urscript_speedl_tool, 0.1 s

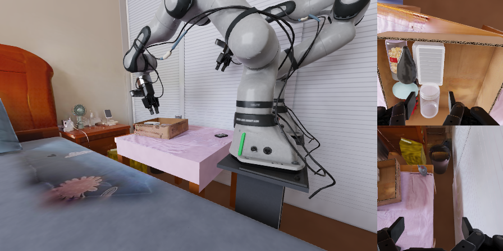R 210 -162 1117, -38 88 29, 59 -1 81, 89. L -208 109 960, 31 94 -15, 37 3 93, 55. Camera 234, 0 19 98, 100 0 0

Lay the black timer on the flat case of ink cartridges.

speedl(in_tool([0.000, 0.000, 0.000, 0.00, 0.00, 0.00]), a=5) # right
rq_move(0) # right
speedl(in_tool([-0.238, 0.007, 0.099, -0.01, 0.20, -0.62]), a=5) # left
rq_move(97) # left
